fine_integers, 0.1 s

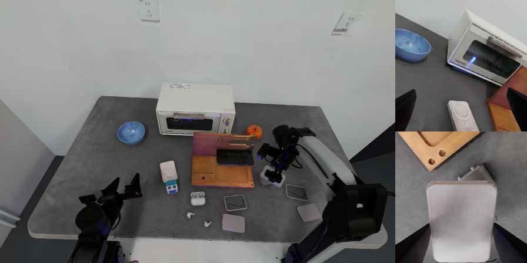R 301 -279 107, -2 -2 -100, 80 -59 -1, 59. L 227 275 186, 98 -14 -16, -4 -87 49, 88. Camera -70 46 812, 64 -1 -77, 2 -100 3
30079,-27863,10660,27978,14102,-452,5920,22746,27547,18641,20781,3996,16963,8780

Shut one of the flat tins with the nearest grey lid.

27707,-27340,10317,26855,16070,-188,1800,22748,27545,18650,20780,3991,16967,8780
